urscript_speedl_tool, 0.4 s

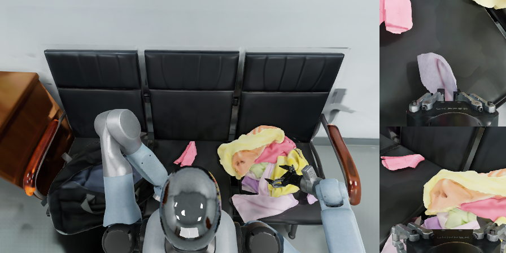R 394 1022 439, -42 71 56, 79 -2 61, 104. L -22 1169 377, 28 94 20, 83 -13 -55, 15. Camera 1231, -1 82 57, 100 1 0

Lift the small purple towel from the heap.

speedl(in_tool([-0.076, -0.067, 0.186, 0.48, -0.65, -0.74]), a=5) # right
rq_move(0) # right
speedl(in_tool([0.000, 0.000, 0.000, 0.00, 0.00, 0.00]), a=5) # left
rq_move(255) # left
